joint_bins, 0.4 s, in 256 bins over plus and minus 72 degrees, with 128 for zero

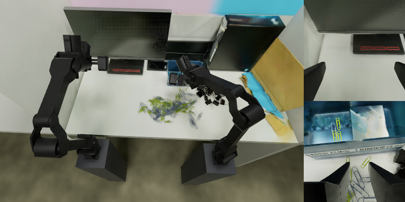R joints 30 99 70 -33 19 31, 384 -152 96, 55 -6 -83, -10 -99 1, 23. L joints 0 70 73 -45 -1 1, 353 313 263, 74 2 -67, 1 -100 -2, 86. Camera -181 14 830, 51 2 -86, 4 -100 0

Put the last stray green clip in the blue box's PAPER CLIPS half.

130 133 109 152 137 137 70 128 128 128 128 128 128 255
